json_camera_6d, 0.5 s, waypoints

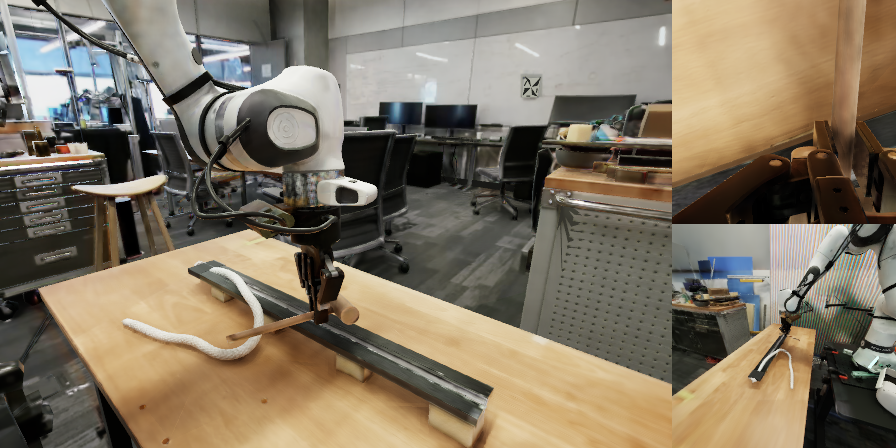R -26 136 549, 3 98 19, -44 -16 88, 11. Camera 410, 0 -95 -31
{"arm": {"position": [-0.026, 0.136, 0.549], "rotation": [-0.896, 0.109, -0.429, -0.442, -0.158, 0.883], "gripper": 0.011}}

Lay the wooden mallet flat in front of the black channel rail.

{"arm": {"position": [-0.026, 0.163, 0.469], "rotation": [-0.728, 0.204, -0.655, -0.681, -0.103, 0.725], "gripper": 0.000}}
